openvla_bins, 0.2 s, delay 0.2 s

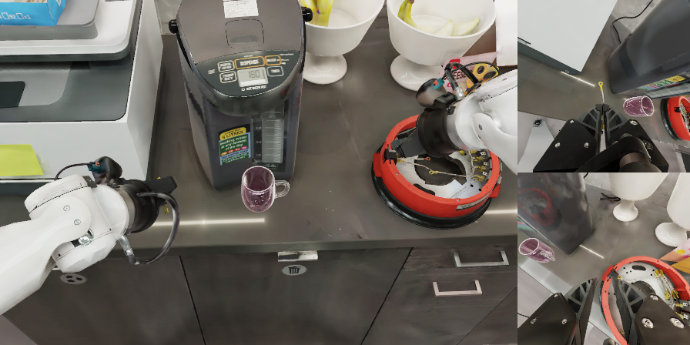R 247 -52 911, -33 9 94, 84 -44 33, 19. L -163 46 877, 26 -8 96, 83 -49 -26, 2. Camera 869, 0 -57 -82

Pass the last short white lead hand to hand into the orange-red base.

117 132 120 121 122 142 57 151 125 124 132 139 122 0
